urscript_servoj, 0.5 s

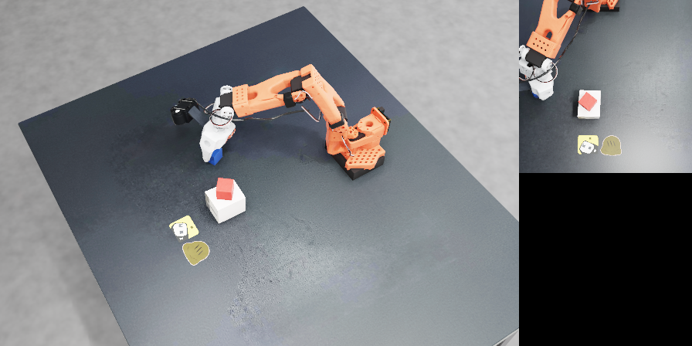R joints 29 32 -14 57 -122, 243 -141 34, 24 -12 -96, 88 44 16, 52. Camera 571 583 1049, -31 -50 -81, -85 52 0
servoj([0.5095, 0.5662, -0.2477, 0.9920, -2.1364])
rq_move(140)

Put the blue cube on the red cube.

servoj([0.5172, 0.7072, -0.3921, 1.0502, -2.1380])
rq_move(255)
